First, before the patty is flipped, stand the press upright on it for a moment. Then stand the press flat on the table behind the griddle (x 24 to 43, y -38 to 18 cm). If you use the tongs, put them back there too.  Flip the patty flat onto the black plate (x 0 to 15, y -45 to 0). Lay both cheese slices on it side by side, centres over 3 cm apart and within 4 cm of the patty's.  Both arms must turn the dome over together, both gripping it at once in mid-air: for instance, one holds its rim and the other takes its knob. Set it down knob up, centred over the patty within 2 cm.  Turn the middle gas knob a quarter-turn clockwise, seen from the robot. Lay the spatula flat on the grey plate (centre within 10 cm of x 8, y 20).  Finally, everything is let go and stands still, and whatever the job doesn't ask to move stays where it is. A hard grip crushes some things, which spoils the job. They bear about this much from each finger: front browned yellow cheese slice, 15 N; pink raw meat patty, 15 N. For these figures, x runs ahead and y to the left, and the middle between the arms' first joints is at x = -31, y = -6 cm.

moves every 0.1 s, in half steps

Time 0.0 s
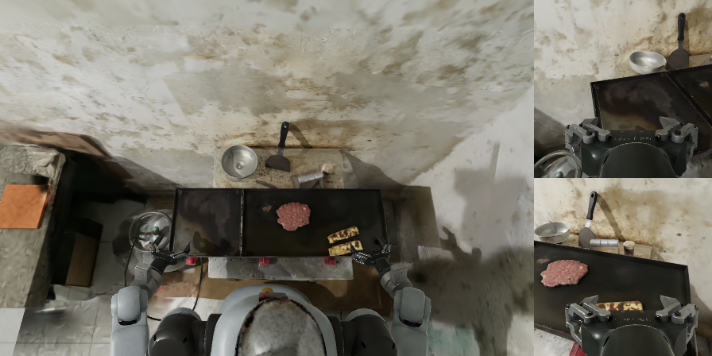C567 R593785312478558579596500527102e589747167 L424787312523557579596498473102e422738163

R492500518501488496460
R487498536500478494460
R484498552501468489470
R482500558501464487489e629486574
R481500563501462487500e632474586
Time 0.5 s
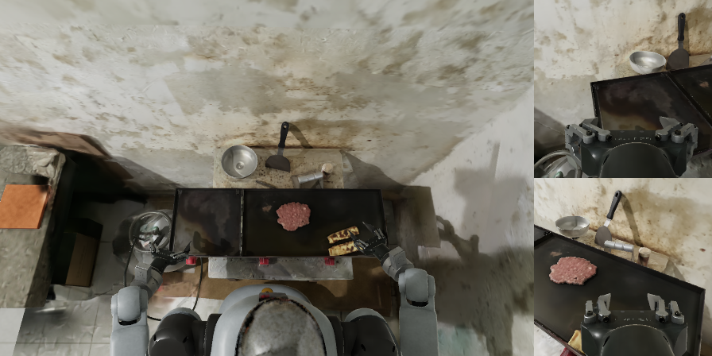C567 R589785321465559573588494547063e607747177 L424787312523557579596498473102e422738163

R483500560501462487500
R483500560501462489500
R483500562501464487500
R483500562501464487500e592450615
R483498562501462487500e584438619
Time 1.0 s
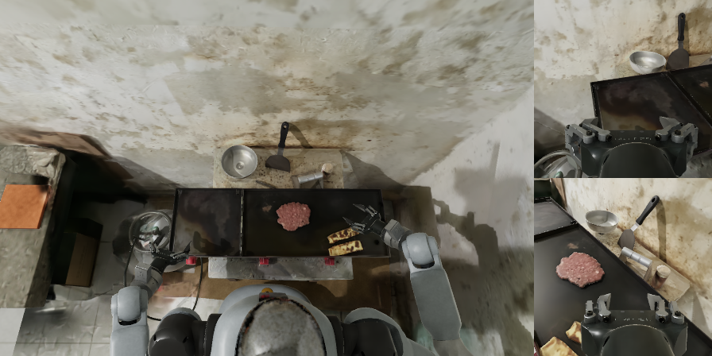C567 R582784337447563557563485576062e634739206 L424787312523557579596498473102e422738163

R487502561500462485500
R487500563501464487500
R487500563501464487500
R488498565503464487500
R487494569503464489500
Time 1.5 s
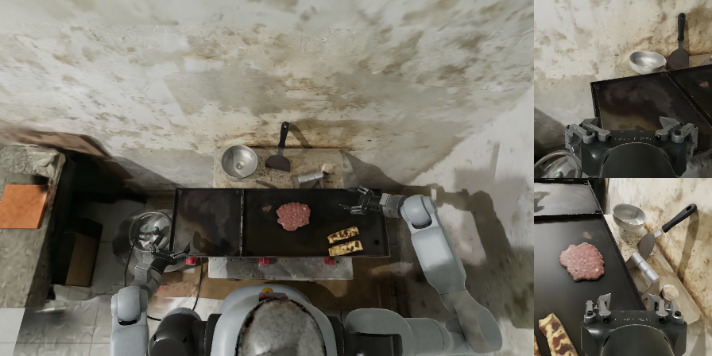C567 R577785351439570536531479593062e642733236 L424787312523557579596498473102e422738163

R481492571502466491500
R480490573502466491500
R477490570504464491500
R477492572504464491500e462490624
R479494570501466489500e459474622
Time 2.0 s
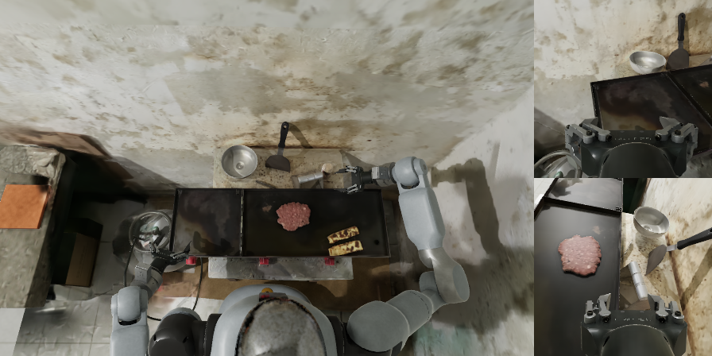C567 R571785367437576516495476597062e632739266 L424787312523557579596498473102e422738163

R477508562501470489500
R468518552500474492500
R469524539498480494500
R482510525499490498500e488468540
R488514511e508466516
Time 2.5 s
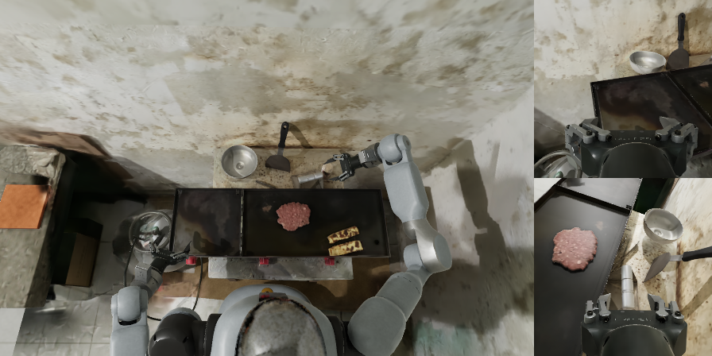C567 R564788377438578505477476594062e623735285 L424787312523557579596498473102e422738163

R497522505501500496500
R488524501
R484516502
R486514502500498500500e504478509
R490512503e507470511
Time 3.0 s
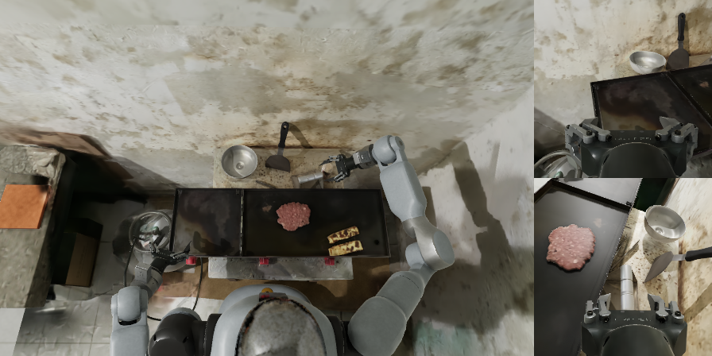C567 R561792377439579505476476594062e624732286 L424787312523557579596498473102e422738163

R502512501
R499510502
R493510504
R492510502500498500500e501482510
R496506499e504482507
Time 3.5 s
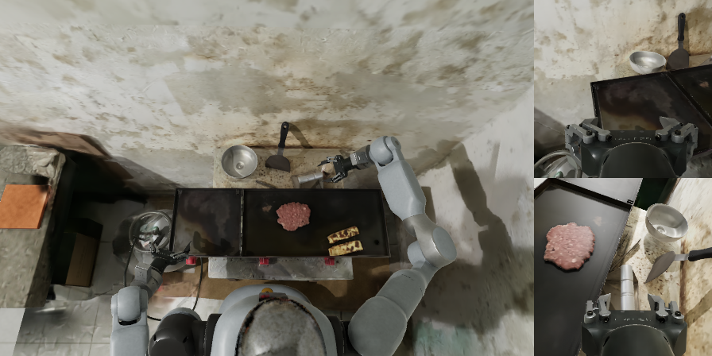C567 R559795377439579504475476594062e624729287 L424787312523557579596498473102e422738163

R507502502
R505500503
hold
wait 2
R482520501
R463544501
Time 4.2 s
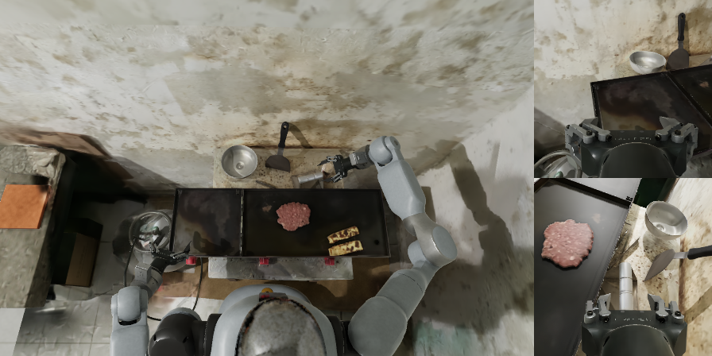C567 R558797378439579505476475594062e624729288 L424787312523557579596498473102e422738163

R451556494498498501500
R455554495
R467544498
R470540497e485504512
R483524498498498501460e492498510
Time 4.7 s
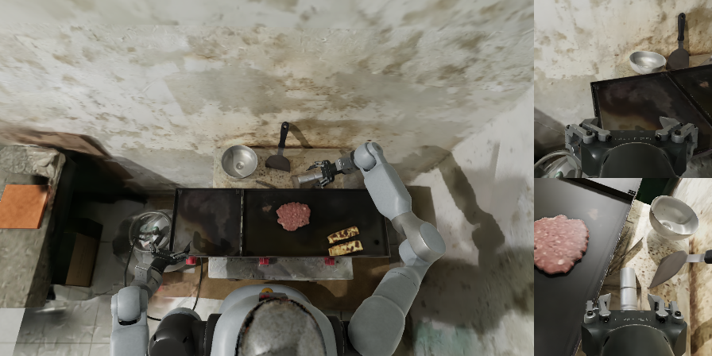C567 R549808378439579504475476594057e619733290 L424787312523557579596498473102e422738163

R495508497499498498460
R501498502500500500460
R498500501500500500467
R498500501500500500473
R498500501500500500473
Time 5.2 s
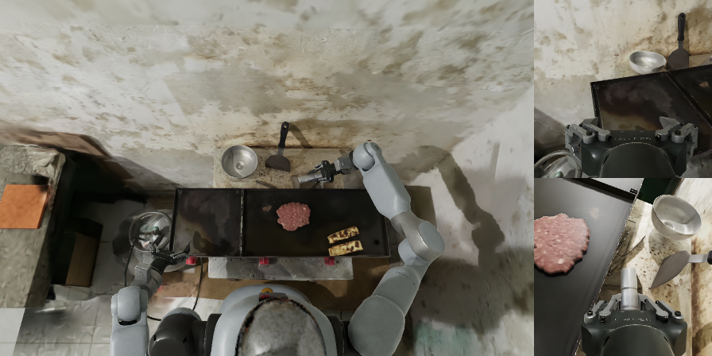C567 R549809378439579504474476594027e619732291 L424787312523557579596498473102e422738163

R498500501500500500473
R498490515500506500490
R498480532500514500490
R493470535500524500490
R486460533502532501490
R481456521503532503490
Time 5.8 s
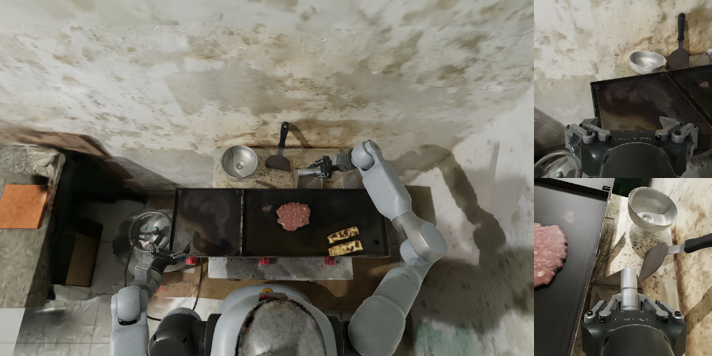C567 R548805384443580515494477597027e620731290 L424787312523557579596498473102e422738163

R481460513503530503490
R486432508503516503490
R488402501503504503490
R494388510
R496394509
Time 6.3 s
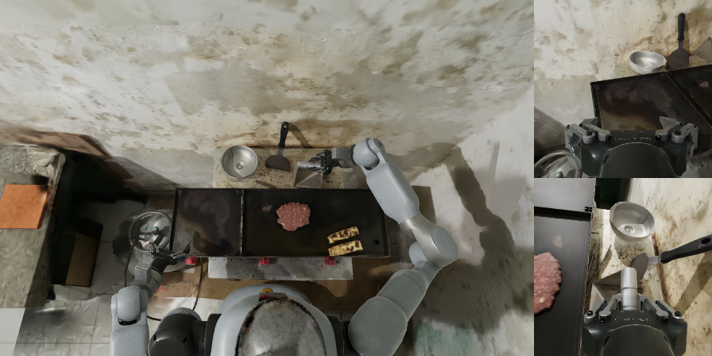C567 R547788385444580521505477597027e625728287 L424787312523557579596498473102e422738163

R495436505
R495470505
R498490501
R498492501
R498492501
R499492502
R499494502
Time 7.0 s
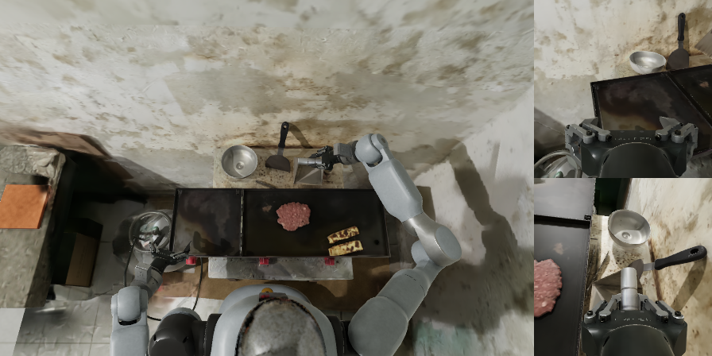C567 R546782385444580522505476597027e626726287 L424787312523557579596498473102e422738163

R499496502
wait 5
R498496469
R495492441
R496498445
R488500445
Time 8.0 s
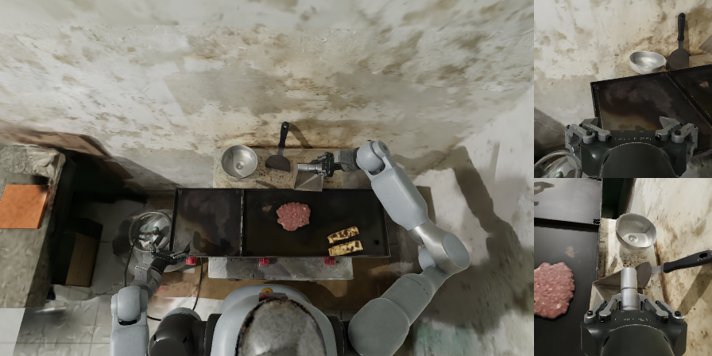C567 R545780377443579523505476597027e630725281 L424787312523557579596498473102e422738163

R482500437
R478500423
R486502452
R484502453502498499490
R479502443
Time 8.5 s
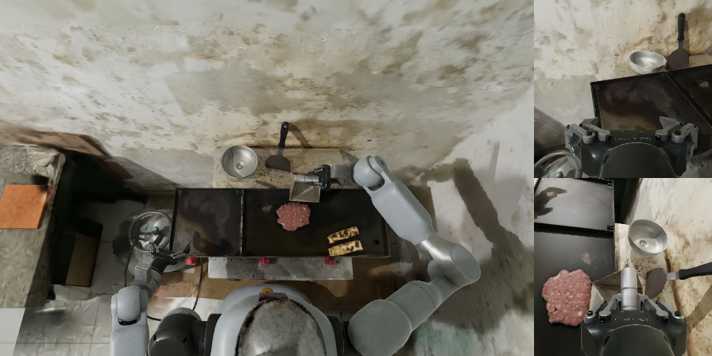C567 R542780365443579524505475597027e635725274 L424787312523557579596498473102e422738163

R470504425
R480504454e507510478
R482504453e509510477
R477504444502502499490
R468504424
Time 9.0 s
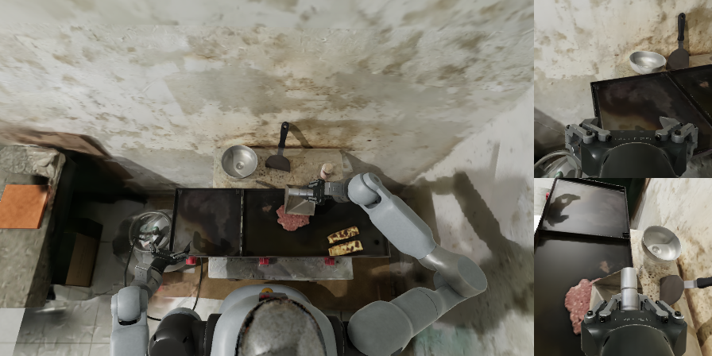C567 R536780352443579524506474596027e638726267 L424787312523557579596498473102e422738163

R481504451
R484514455
R485526448501500498490
R484524446
R493526467
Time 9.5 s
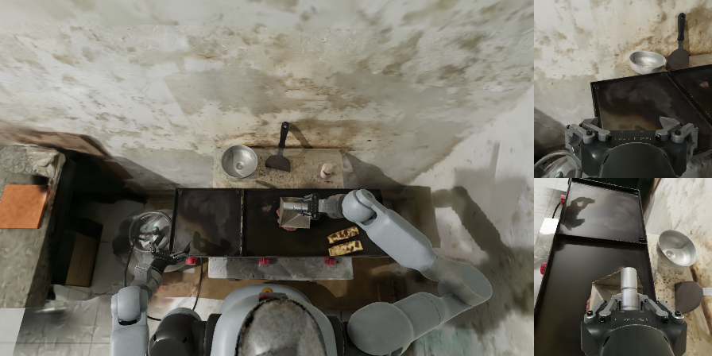C567 R531783339443579525504473596027e640726261 L424787312523557579596498473102e422738163

R502532485
R501536487
R499530490
R501518496
R501510498
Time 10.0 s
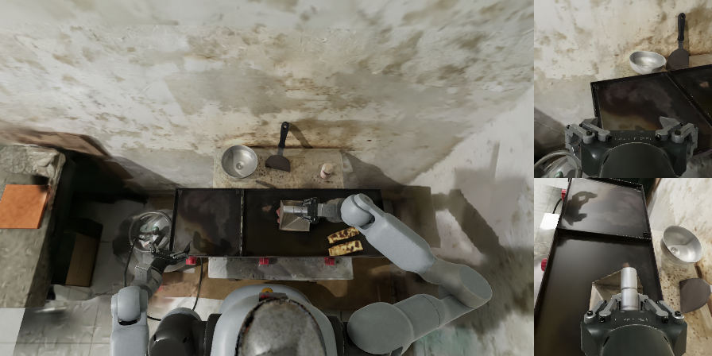C567 R531788337444579524505473596027e641727260 L424787312523557579596498473102e422738163

R499506498500500500515
R499506498500500500515
R499506498500500500513
R501508496498500501505
R501506496
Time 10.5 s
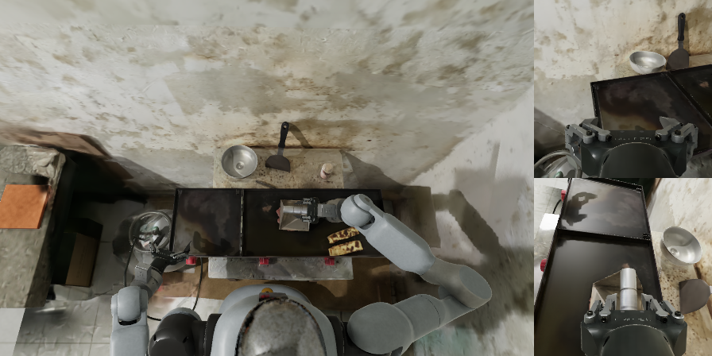C567 R531788337443579525505473596041e641727259 L424787312523557579596498473102e422738163

R501506498
R502504499
hold
hold
hold
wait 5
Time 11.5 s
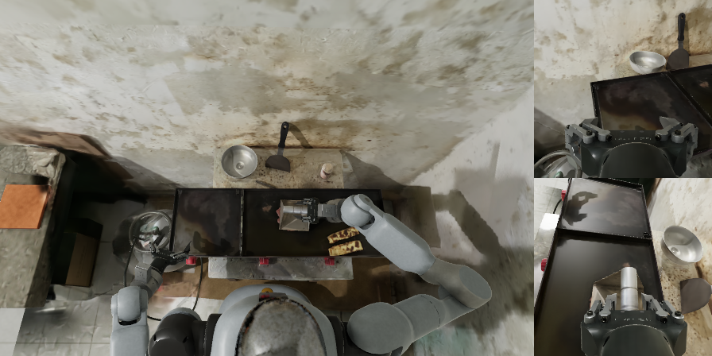C567 R531789337443579524505473596041e641727259 L424787312523557579596498473102e422738163

R500500500500500500460
R500500500500500500460
R500500500500500500470
R500500500500500500473
R500500500500500500473
R500500500500500500473
R500480500
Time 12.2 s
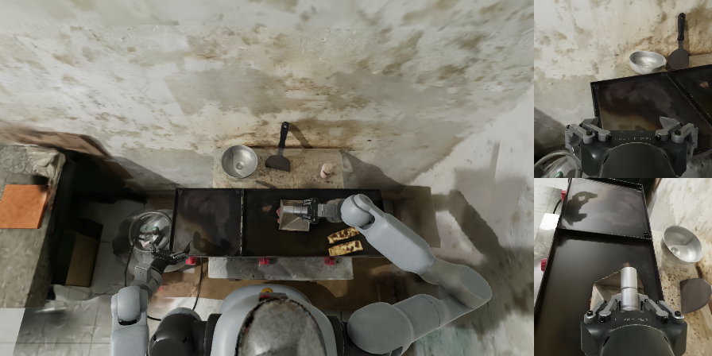C567 R531789337443579524505474596027e641727259 L424787312523557579596498473102e422738163

R500460500
R499442502
R496436507
R498458507
R498478507e503486505
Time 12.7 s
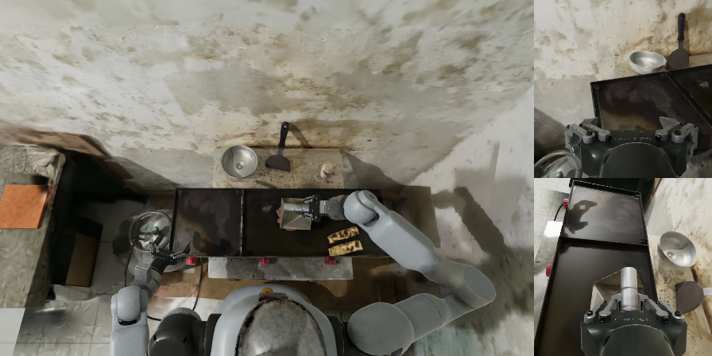C567 R531780336443579524505475597027e641725260 L424787312523557579596498473102e422738163

R499490502e503488503
R499492504
R497490503
R497490503
R497492503
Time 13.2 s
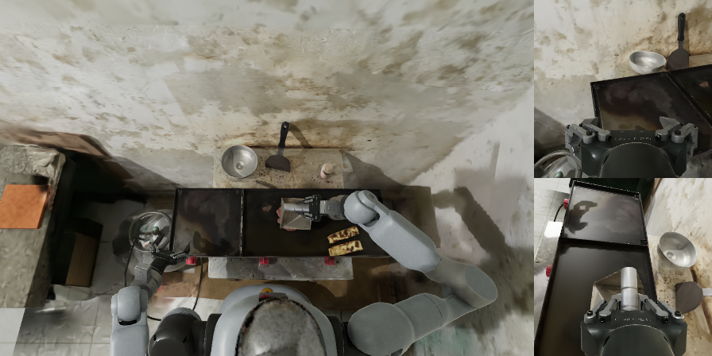C567 R531779336443579524505474597027e642724260 L424787312523557579596498473102e422738163

R499496502
hold
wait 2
R506504530
R513508559
R515510552
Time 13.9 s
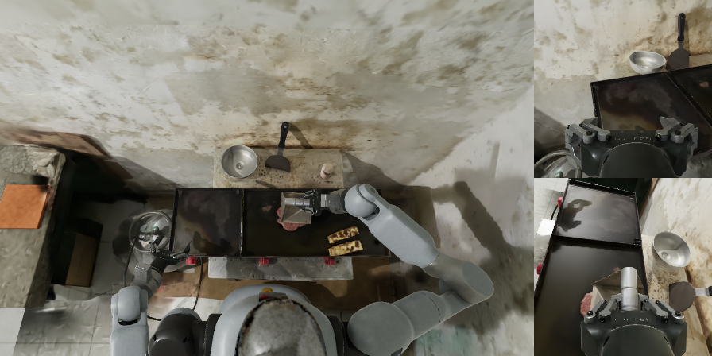C567 R532779343443578525504473596027e640724264 L424787312523557579596498473102e422738163

R519506549
R524506554
R531504571498502499490
R533504570
R531502571
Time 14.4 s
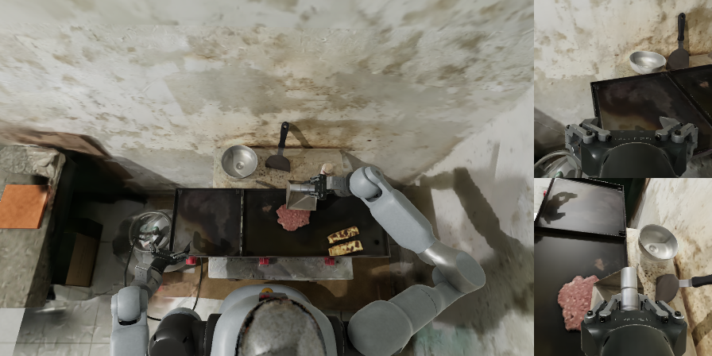C567 R538780358443579523504474597027e637725271 L424787312523557579596498473102e422738163

R533504570
R531504571496502499490
R529504571
R527502572
R521508573
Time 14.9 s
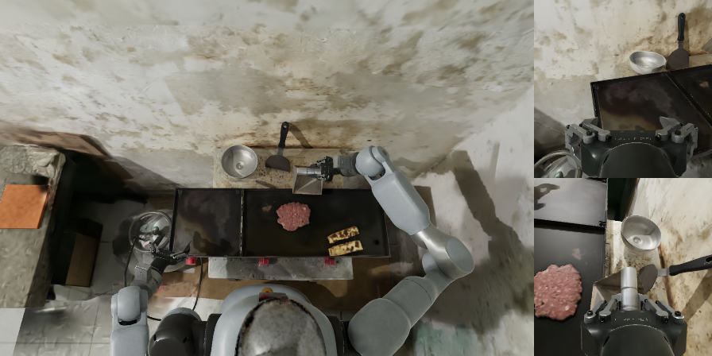C567 R545780375443579523504475597027e631725280 L424787312523557579596498473102e422738163

R511512574
R506512563
R505538536
R506564515
R504556501e485528500
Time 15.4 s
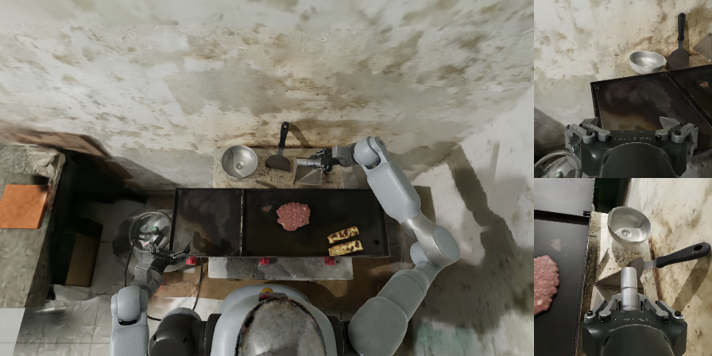C567 R546788386444580523504475597027e625728287 L424787312523557579596498473102e422738163

R501554498e487530497
R496558501
R499552496
R501554496
R501560502
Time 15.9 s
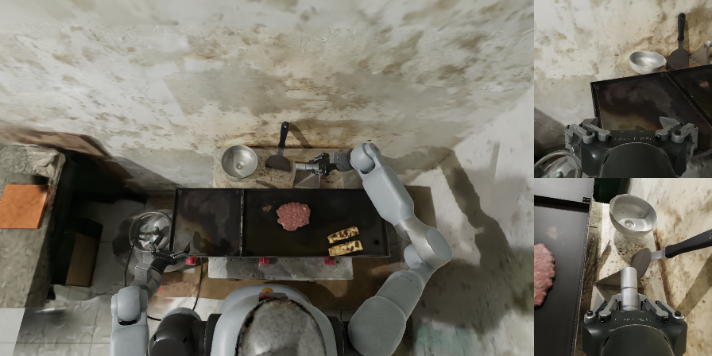C567 R546798386443579523504475597027e623733286 L424787312523557579596498473102e422738163

R501558496
R500542494
R500526500
R499526498
R499518496
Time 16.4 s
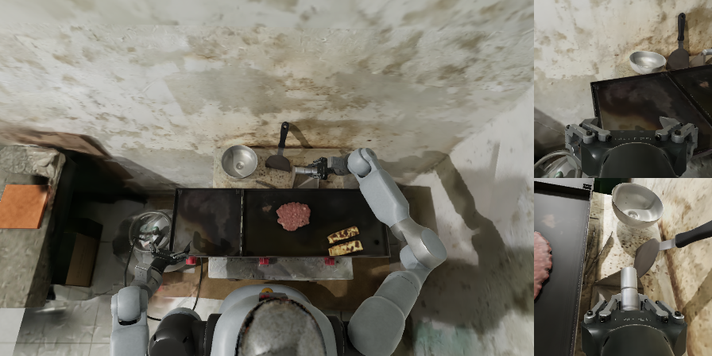C567 R546807386444579523505475597027e621736286 L424787312523557579596498473102e422738163

R499510496
R499504498498500501535
R499504498498500501535
R499506498499500498531
R503512495498500499512
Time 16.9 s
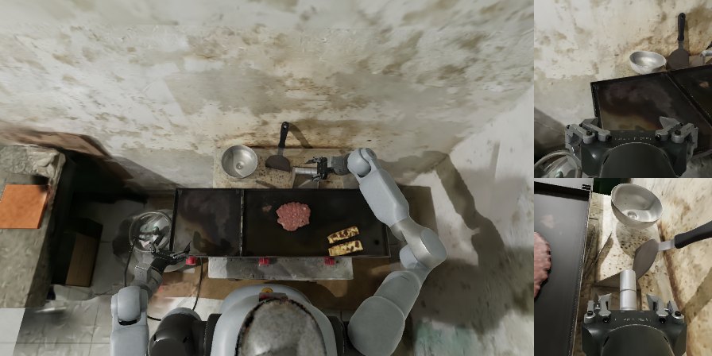C567 R546807386443579523505475597059e621736286 L424787312523557579596498473102e422738163

R500510494
R501508496
R501504498
hold
R513472495
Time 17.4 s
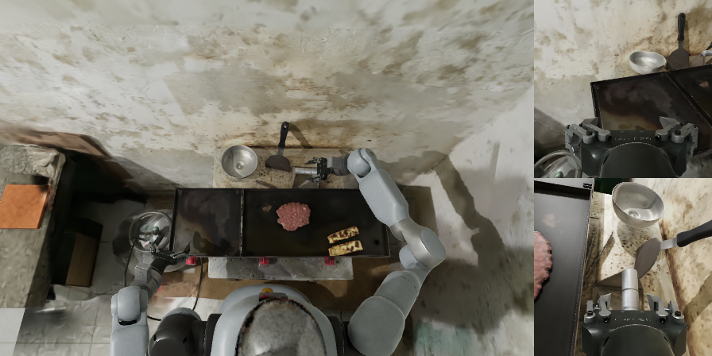C567 R546808386443579522505476597061e620736286 L424787312523557579596498473102e422738163

R526440489
R533418493
R531416494e526482481
R517450495e512494489
R505480503
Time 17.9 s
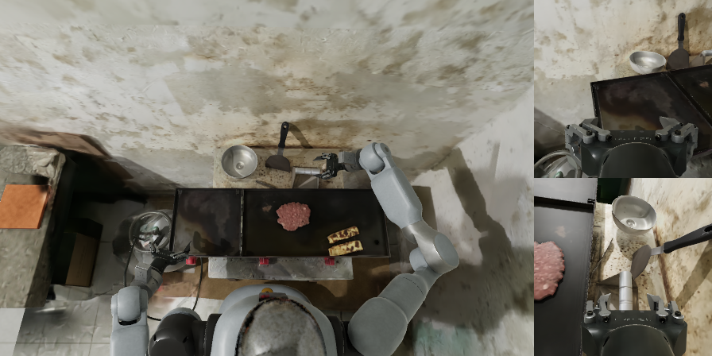C567 R552793383443579522505476597061e626732283 L424787312523557579596498473102e422738163

hold
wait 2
R498490469497496505500
R497482441494494510500
R504484451496496507500
R497490449496494507540
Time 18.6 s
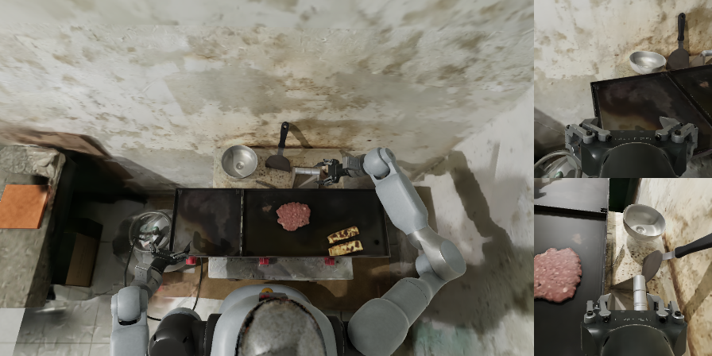C567 R552791374439577518503480598066e630731277 L424787312523557579596498473102e422738163

R487492435495492512540
R489496426493492512529
R494498452494496508511
R490506455496494507500
R483514442495492512500
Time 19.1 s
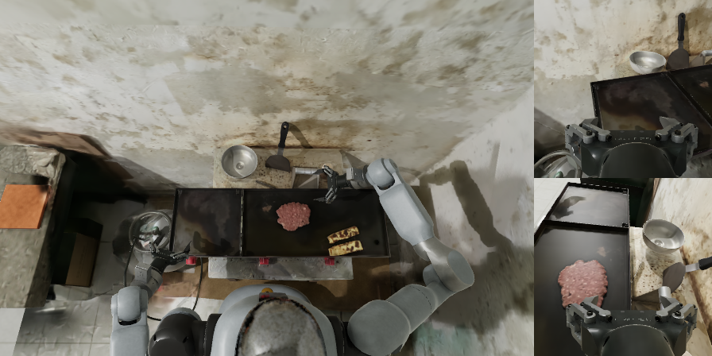C567 R549791359431572509498485599101e634732270 L424787312523557579596498473102e422738163

R484524432491492513500
R491516457496496507500
R495524464496496507500
R493534458495494512500
R497546457492494510500
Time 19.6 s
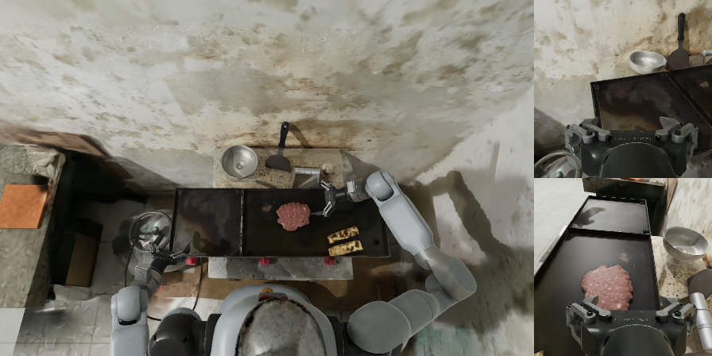C567 R545796348424566502494490599101e636734265 L424787312523557579596498473102e422738163

R501540465494496508500
R500530475495498505500
R501528481495498505500
R501522489
R502520491497498503500
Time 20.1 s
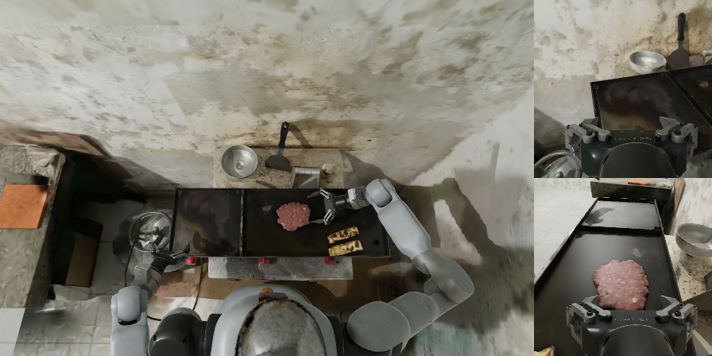C567 R546805341421561497492494599101e635737262 L424787312523557579596498473102e422738163

R500514492
R500512494
R500512494499500502500
R501512496
R500512494499498502500
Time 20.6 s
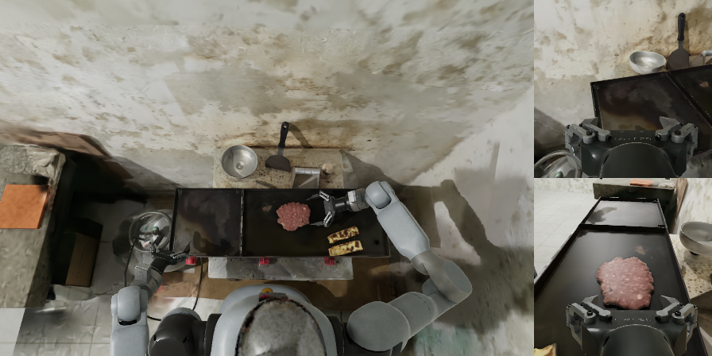C567 R546808340420560496491495599101e635738262 L424787312523557579596498473102e422738163

R499508496
R499506498
hold
hold
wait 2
R501504502
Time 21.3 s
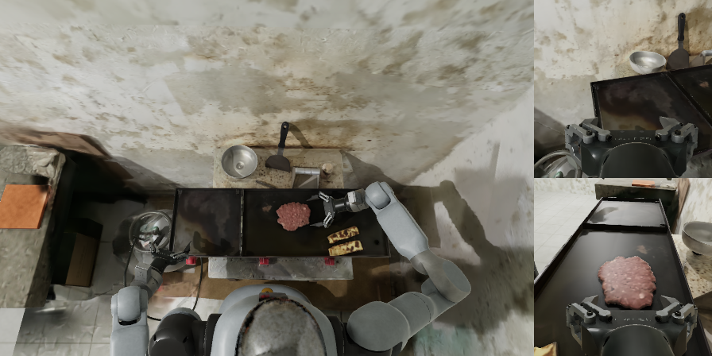C567 R546809339420560495490495599101e634739262 L424787312523557579596498473102e422738163

R501510502
R501512502
R502512501
R502512501
R502512501
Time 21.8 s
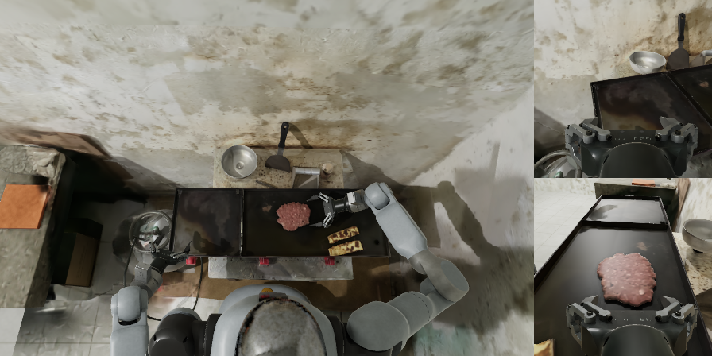C567 R546811339420559495490495599101e633739263 L424787312523557579596498473102e422738163

R500514500
R501514502
R500508500
R501508502
R501510502
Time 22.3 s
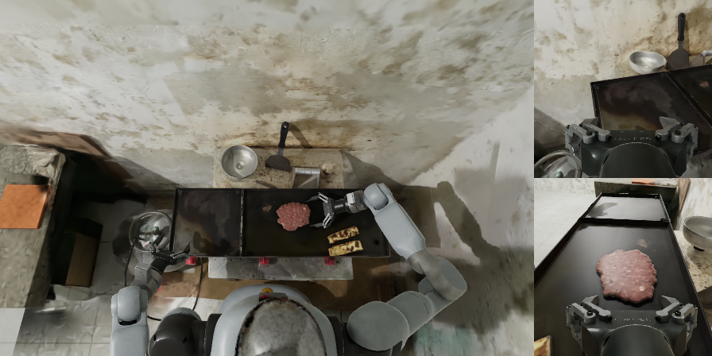C567 R546813340420559495490495599101e633740263 L424787312523557579596498473102e422738163

R500514500
R500500500
R500500500500500500500
hold
hold
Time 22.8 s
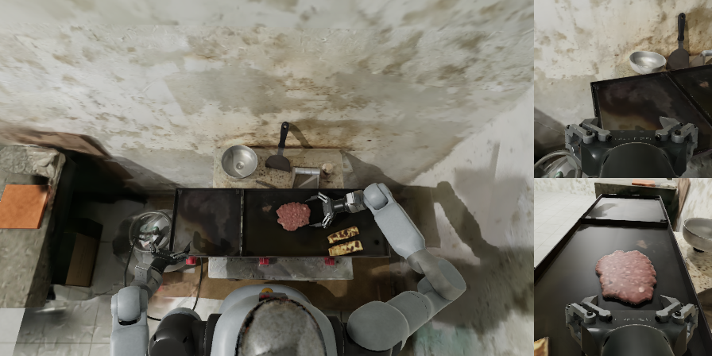C567 R545813340419559495490495599102e632741263 L424787312523557579596498473102e422738163

hold
hold
R487500497
R474498494499502498500
R477498491499502498495
R490498492498500501495
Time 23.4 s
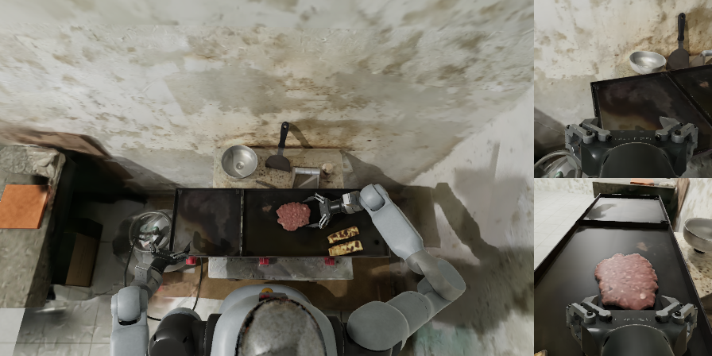C567 R542813339420559496491495599100e632741263 L424787312523557579596498473102e422738163

R499500498500500500490
R502500499500500500490
R500500500500500500490
R502500499500500500490
R502502499500500500495
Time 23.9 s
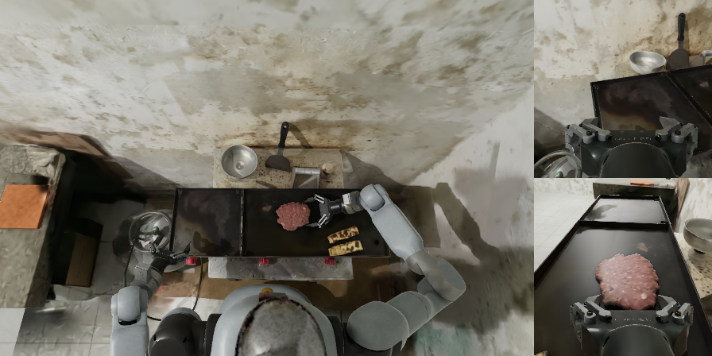C567 R542813339419559496491495599094e633741263 L424787312523557579596498473102e422738163

R502502499500500500495
R499476498501500502495
R498450499499502504505
R486432493500504516500
R475430490503508526500
